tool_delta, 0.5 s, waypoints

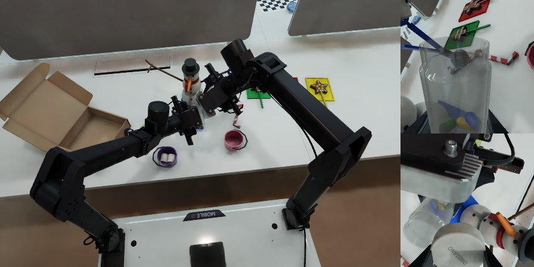R 16 579 458, -54 80 25, -54 -56 63, 43. L -22 672 459, 72 38 59, 31 58 -75, 44. Camera 824, -2 87 49, 100 2 0

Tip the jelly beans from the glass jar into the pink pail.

R500500500500500500457 L496558530505481534456
